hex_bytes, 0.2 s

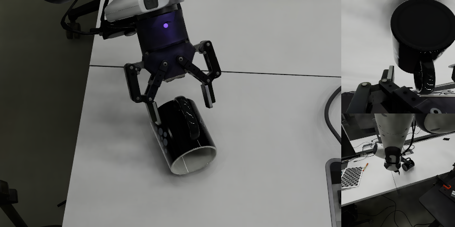R 22 713 455, 26 68 -68, 93 0 36, 82. Camera 806, 0 84 54, 100 0 0

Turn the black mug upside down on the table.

8027FA80B80E7FE8040CB
